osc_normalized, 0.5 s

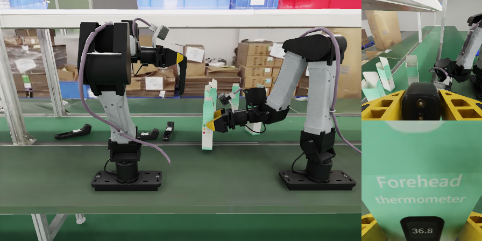R 230 12 115, 13 97 -20, 99 -14 -5, 66. L 248 130 349, 25 -96 -7, -97 -25 -1, 34. Camera -581 126 420, 94 0 -35, 0 -100 0

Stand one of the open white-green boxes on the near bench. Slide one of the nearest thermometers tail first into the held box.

[-0.027, 0.029, -0.089, 0.008, -0.014, 0.096, -0.37, -0.110, -0.362, 0.036, -0.072, -0.054, -0.073, 1.00]
